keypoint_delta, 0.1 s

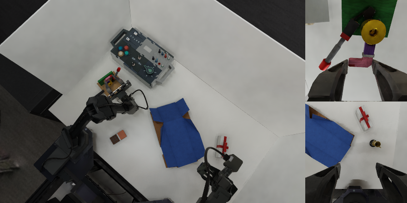R 253 923 -89, 17 97 20, 78 -1 -62, 67. L -222 1122 373, -62 1 78, -78 3 -62, 44. Camera 1269, 1 98 22, 100 -1 0

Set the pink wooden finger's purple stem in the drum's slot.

R500500500500500500500500500 L501506502507502505489502492
